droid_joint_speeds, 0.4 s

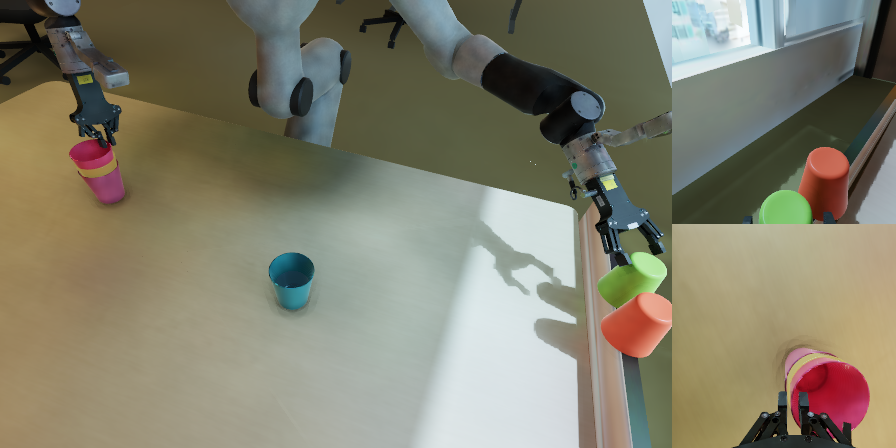R joints 75 62 -86 -110 34 58 38, 411 -193 128, 21 20 -96, 93 -34 13, 11. L joints 11 42 -43 -69 -36 27 -8, 351 805 147, 70 58 -42, 64 -77 0, 69. Camera 919 454 619, -67 -19 -72, -33 94 5

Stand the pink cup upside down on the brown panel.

[0.17, 0.02, -0.08, -0.03, 0.06, 0.04, 0.05, 1.00, 0.22, -0.05, -0.30, -0.48, -0.09, 0.37, 0.08, 0.00]
